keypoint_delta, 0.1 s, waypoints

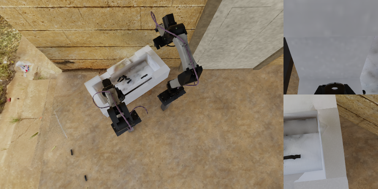R 131 836 654, -22 89 39, 87 -1 50, 87. L -145 1079 353, 29 94 20, -57 0 82, 11. Camera 1585, 0 95 32, 100 0 0

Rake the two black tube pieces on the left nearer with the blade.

R499500500498500498506500502 L492469489501502491489502509
